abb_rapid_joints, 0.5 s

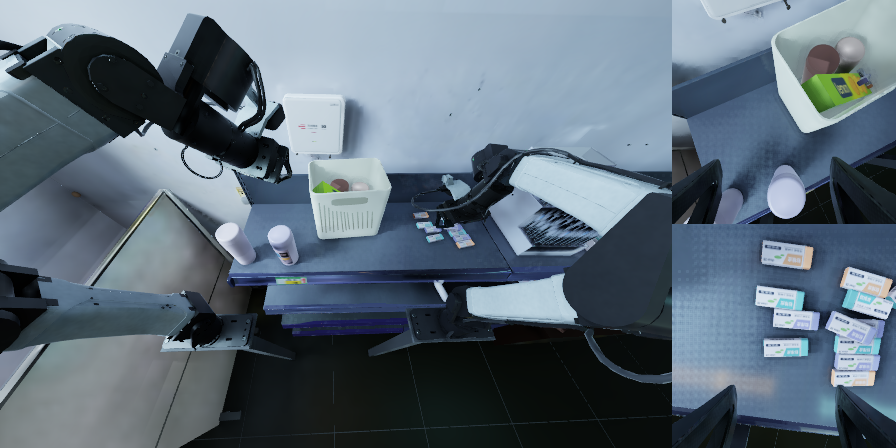R joints -12 76 56 -57 -2 -24, 257 -359 108, 22 -1 -98, 19 -98 5, 68. L joints -42 76 92 -70 -11 -14, 255 122 307, 56 -25 -79, -41 -91 0, 71. Camera -83 3 553, 61 -3 -79, -3 -100 2
T_ROB_R: MoveAbsJ [-12.2,76.3,56.3,-57.4,-2.2,-23.5], vmax, fine, tool0;
T_ROB_R: g_MoveTo 68.0;
T_ROB_L: MoveAbsJ [-41.9,75.5,92.2,-69.9,-11.0,-14.3], vmax, fine, tool0;
T_ROB_L: g_MoveTo 70.8;

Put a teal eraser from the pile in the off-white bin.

T_ROB_R: MoveAbsJ [-14.2,78.1,51.9,-53.3,-5.0,-26.5], vmax, fine, tool0;
T_ROB_R: g_MoveTo 68.1;
T_ROB_L: g_MoveTo 70.7;
